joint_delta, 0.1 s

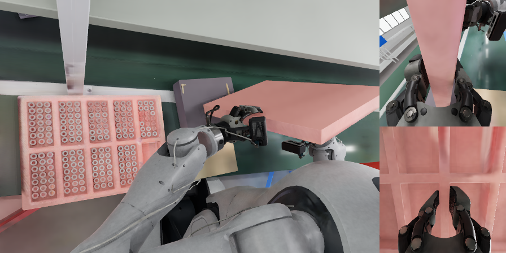R joints -116 -77 93 -131 -163 15 -46, 305 -84 339, 56 76 32, -35 -14 93, 18. L joints 105 -20 -73 -133 72 -12 24, 272 76 310, 37 -93 0, -86 -35 -38, 37. Camera 149 546 873, 15 -41 -90, -6 -91 41

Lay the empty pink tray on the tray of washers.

R500499498500498500500540 L501499501500501501500463
